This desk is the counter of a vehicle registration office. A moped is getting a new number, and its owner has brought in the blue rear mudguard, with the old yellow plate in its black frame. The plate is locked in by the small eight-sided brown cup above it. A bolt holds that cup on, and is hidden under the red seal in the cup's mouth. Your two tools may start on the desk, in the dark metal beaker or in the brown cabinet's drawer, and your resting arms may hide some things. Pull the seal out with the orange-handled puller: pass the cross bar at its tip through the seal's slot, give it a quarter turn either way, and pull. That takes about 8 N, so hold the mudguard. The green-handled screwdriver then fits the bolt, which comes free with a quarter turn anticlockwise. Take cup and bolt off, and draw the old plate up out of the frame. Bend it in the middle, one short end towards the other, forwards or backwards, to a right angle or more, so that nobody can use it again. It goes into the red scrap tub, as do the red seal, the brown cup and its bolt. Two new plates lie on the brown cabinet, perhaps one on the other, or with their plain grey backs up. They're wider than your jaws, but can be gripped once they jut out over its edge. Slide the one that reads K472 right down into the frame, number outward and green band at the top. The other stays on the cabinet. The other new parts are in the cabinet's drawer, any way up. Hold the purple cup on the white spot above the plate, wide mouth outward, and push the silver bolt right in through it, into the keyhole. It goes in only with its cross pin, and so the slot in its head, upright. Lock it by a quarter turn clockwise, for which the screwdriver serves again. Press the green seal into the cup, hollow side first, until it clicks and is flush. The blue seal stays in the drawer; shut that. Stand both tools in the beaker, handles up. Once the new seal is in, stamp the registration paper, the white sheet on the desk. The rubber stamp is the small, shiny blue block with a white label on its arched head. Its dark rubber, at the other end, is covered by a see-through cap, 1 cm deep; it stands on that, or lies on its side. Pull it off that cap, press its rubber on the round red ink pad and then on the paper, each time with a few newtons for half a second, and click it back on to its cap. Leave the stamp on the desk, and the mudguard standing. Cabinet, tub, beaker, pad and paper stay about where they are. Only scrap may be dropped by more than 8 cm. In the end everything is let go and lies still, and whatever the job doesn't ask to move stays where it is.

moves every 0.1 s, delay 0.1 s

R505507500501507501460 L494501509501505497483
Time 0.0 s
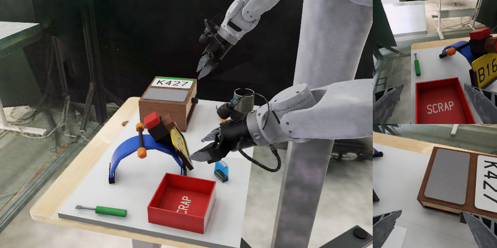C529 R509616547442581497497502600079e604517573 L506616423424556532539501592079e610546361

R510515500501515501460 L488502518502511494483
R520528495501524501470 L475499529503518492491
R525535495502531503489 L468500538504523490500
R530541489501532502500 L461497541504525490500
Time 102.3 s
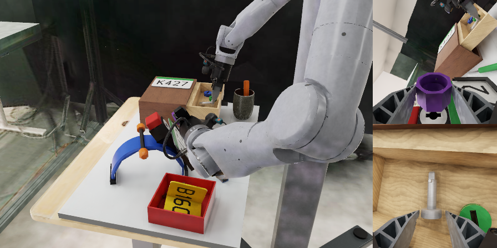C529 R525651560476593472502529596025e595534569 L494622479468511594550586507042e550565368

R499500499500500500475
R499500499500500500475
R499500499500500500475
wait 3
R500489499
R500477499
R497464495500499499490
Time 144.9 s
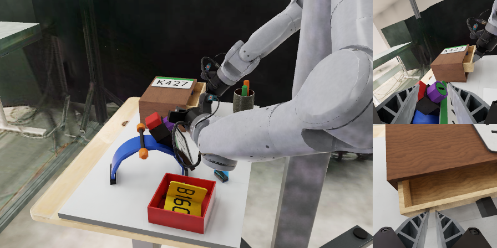C529 R508646545448581525542499591007e605554557 L497608460465519592591532528037e554546349

R476497503 L500502498
R485499502 L500502498
R488499501 L500502498
R491499500 L500502498
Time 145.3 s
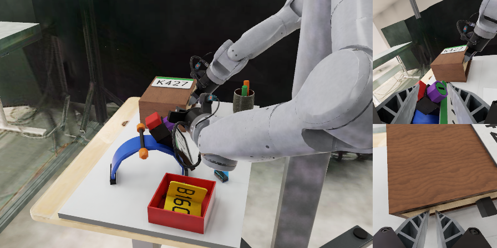C529 R501646546448581525542499591007e600556555 L497608460465519592591532528037e554546349

R492498500 L500501499
R493497501
R494496501
R494496501
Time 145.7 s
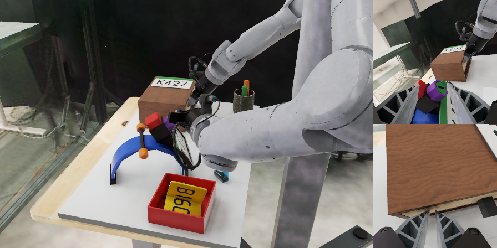C529 R501646546448582525542499591006e600556555 L497608459465519592591532528037e554546349

R494496501
R494496501
R495496501
R495496501
R495496501
R495496501
R495496501
R495496501
R495496501
R495496501
R503492500
R511488498
R520491484498503498529
R525495469496506495529
R519499451492508493517
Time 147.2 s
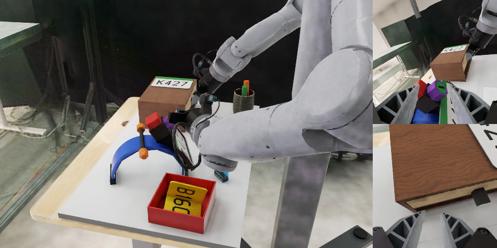C529 R507642541451583526547500588033e602557554 L497608459465519592591532528037e554546349

R515504441490511491500
R511505436490512491500
R510504435489511492500
R510504434489511492500
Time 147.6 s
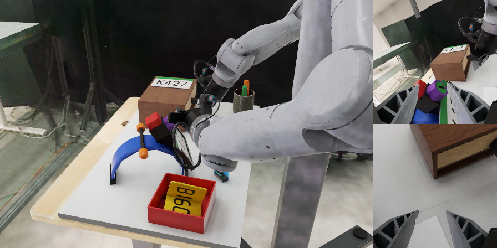C529 R514644522466591523560502580035e601565546 L497608459465519592591532528037e554546349

R510504436490512492500
R510504435489512492500
R511504435489512491500
R511504436490512491500e483515464
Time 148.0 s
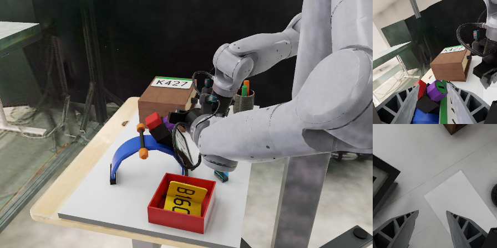C529 R520646497482597515574503567035e597574531 L497608459465519592591532528037e554546349

R511504436490511491500e483511465
R509503445492509493500
R508502452492508494500
R506502465494506495500
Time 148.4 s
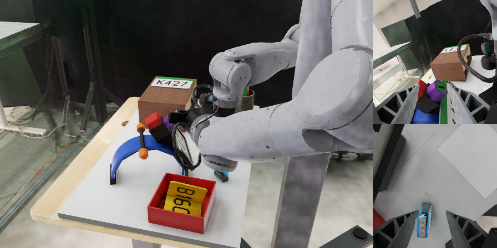C529 R525648475496600505584501554035e592579518 L497608459465519592591532528037e554546349

R505501475496505496500
R502500487498503498500e488499503
R497500499
R499501502
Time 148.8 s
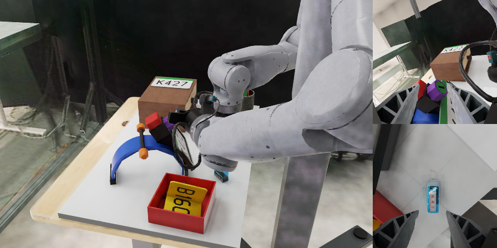C529 R527648466500600500587500549035e589579514 L497608459465519592591532528037e554546349

hold
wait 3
R499505500
R499510501
R499517501501499500500
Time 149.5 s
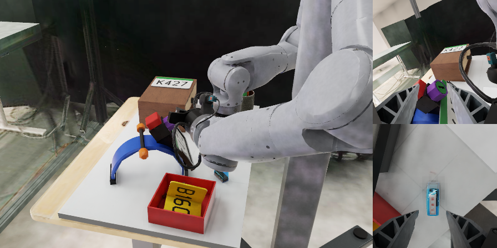C529 R526651467500600500587500549035e588579514 L497608459465519592591532528037e554546349

R499522501
R499521501e492499503
R499518501e491499504
R497513504
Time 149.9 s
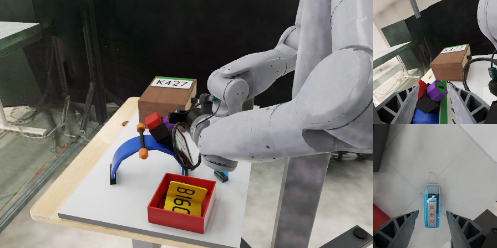C529 R526658466500600500587500550035e587579514 L497608459465519592591532528037e554546349

R499509503500499500500
R499504500500499500465
R499501500500499500465
R499500500500500500479
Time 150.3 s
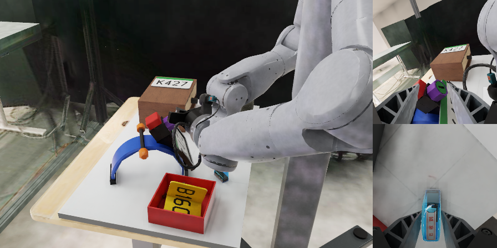C529 R526661467500600500586500551019e586579515 L497608459465519592591532528037e554546349

R499499500500500500481
R499499500500500500481e495499504
R499500500500500500481e495499504
R498500501
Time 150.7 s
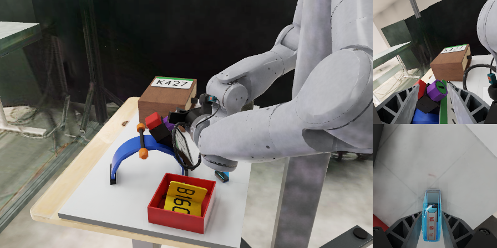C529 R526661467500600500586500551019e585579515 L497608459465519592591532528037e554546349

hold
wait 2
R500490501
R500480501
R497468509494499506490
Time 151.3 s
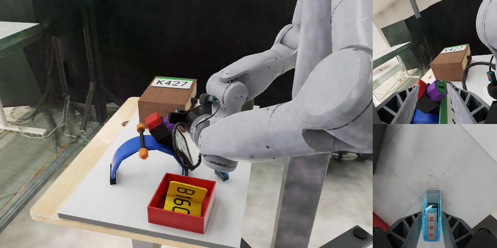C529 R526657467501600500586499551019e587578520 L497608459465519592591532528037e554547349

R494460518489498510490
R497459530486498512490e530480558 L506508501501500503500
R497461533484498514490e534472561 L513516502502500507500
R497462540485498515490 L525529505503501509500
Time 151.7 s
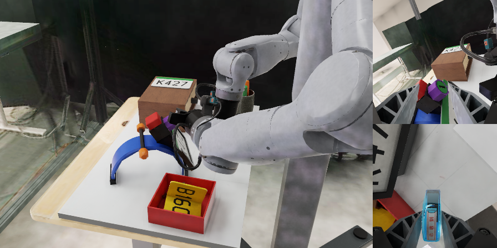C529 R523642472486597481583522551019e594573532 L498610459464517592589536528037e555548350

R499463538485498514490 L531536507504501511500
R501468534488498512490 L533535512505499510500
R502474531490498510490 L532530517506499510500
R502482522493498507490 L532522524509499509500
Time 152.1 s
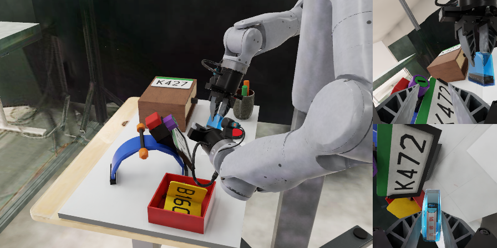C529 R521625485467584456573552544019e607558552 L510622464463503593580552531037e562561360

R502489517496499504490 L530519528510498508500
R502494507 L526514528509498506500
R502499504 L521511524508498505500
L515507517506498504500
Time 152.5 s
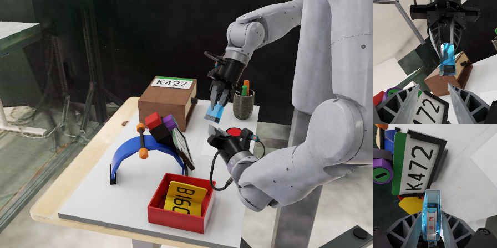C529 R521623489464581453571556543019e611552557 L520628473461486591572556540037e568571373

L511506513504499502500
L505502507
L500500504e494501502
L498498501e493499499
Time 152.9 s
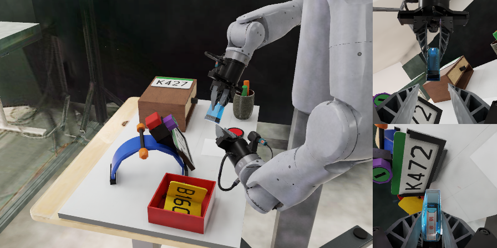C529 R521623489464581453571556543019e611552557 L524629477460482590571556543037e569575379

L498499501
L497499501
L497499501
L498499501
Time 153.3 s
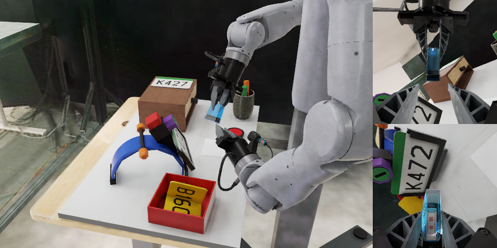C529 R521623489464581453571556543019e611552557 L524630476460483590571556542037e568574379

L498498501
L498498502
L498498502
L498498502
L498498502
L498498502
L497498506
L495497511
L493496517
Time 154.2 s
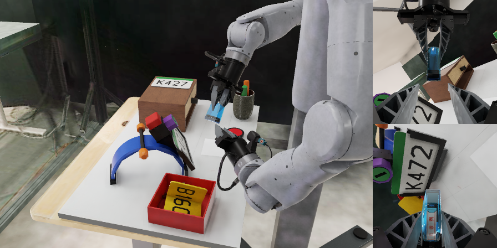C529 R521623489464581453571556543019e611552557 L523630478460483590571556542037e568575380

L492495520
L492494519
L493495515e489501506
L494496511e489500504
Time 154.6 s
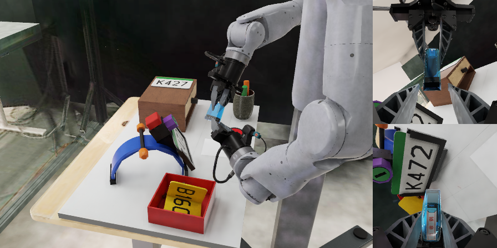C529 R521623489464581453571556543019e611552557 L520628484460483590571556543037e566576383

L497497508
L497498504500500500463
L498499503500500500463
L499498502500500501479
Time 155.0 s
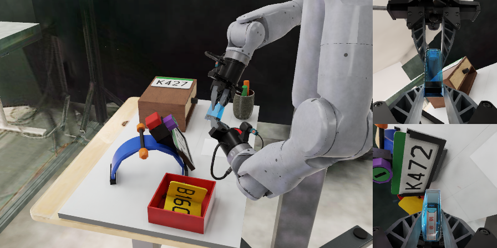C529 R521623489464581453571556543019e611552557 L519628486460483590571556543020e564576384

L500499501500500501481
L500499501500500500481
L500499501500500500481e493499500
Le493499500
